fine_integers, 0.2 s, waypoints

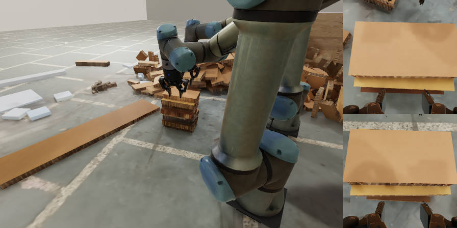R 503 -105 232, -9 33 -94, 96 27 0, 50. L 458 66 236, 9 -33 -94, -96 -27 0, 51. Camera 4 728 604, 50 -70 -51, -81 -58 0
50316,-10466,23192,-17180,-22680,-3050,5003,45756,6552,23611,23114,-17491,4068,5058

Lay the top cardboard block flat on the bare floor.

49381,-8454,20857,-17146,-22667,-3050,4960,45781,5040,21022,23170,-17444,4049,5021
